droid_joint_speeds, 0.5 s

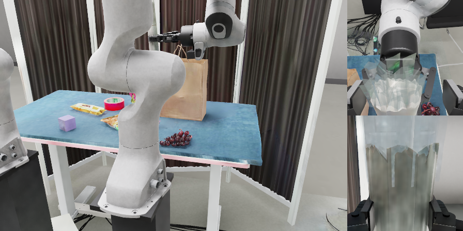R joints -1 -10 -24 -142 66 78 0, 391 -165 378, -1 100 -8, -100 -1 2, 41. L joints -22 -23 -7 -123 -54 117 34, 384 -135 525, -1 -77 -63, -100 0 2, 66. Camera -652 -537 504, 89 26 -37, 28 -96 0

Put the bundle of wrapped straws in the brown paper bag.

[0.00, 0.00, 0.00, 0.00, 0.00, 0.00, 0.00, 0.99, -0.01, 0.01, 0.00, 0.01, -0.01, -0.01, 0.02, 0.28]
